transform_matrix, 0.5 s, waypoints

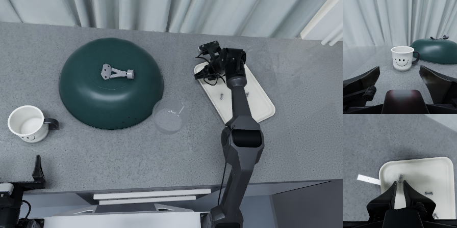R 525 -302 30, 34 -1 -94, 33 -93 13, 16. L 184 300 69, 99 3 -12, 3 -100 -2, 100. Camera -4 4 847, 40 -17 -90, -4 -99 16
right matrix: 0.881 0.333 0.337 0.525 0.357 -0.934 -0.013 -0.302 0.310 0.132 -0.941 0.030; gripper: 0.016
left matrix: 0.116 0.032 0.993 0.184 -0.014 -0.999 0.034 0.300 0.993 -0.018 -0.115 0.069; gripper: 0.100

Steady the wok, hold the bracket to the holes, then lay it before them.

right matrix: 0.799 0.392 0.455 0.518 0.419 -0.907 0.045 -0.287 0.430 0.155 -0.889 0.104; gripper: 0.050
left matrix: 0.163 0.017 0.986 0.189 0.049 -0.999 0.009 0.295 0.985 0.047 -0.164 0.094; gripper: 0.058
